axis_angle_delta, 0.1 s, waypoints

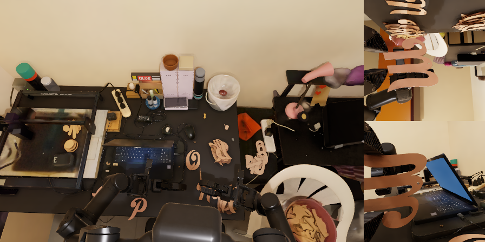R 277 -64 185, 27 95 -16, -16 -12 -98, 89. L 265 15 178, -1 -99 -15, -3 -15 99, 27. Camera 70 9 1344, 43 2 -90, 3 -100 -1

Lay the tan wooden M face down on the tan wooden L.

right position: 2.1 -1.3 -0.3; rotation: 0.94 -0.31 -0.13 1.3; gripper: 8.0
left position: -0.1 -0.7 -0.7; rotation: 0.98 -0.19 -0.07 3.5; gripper: 2.7
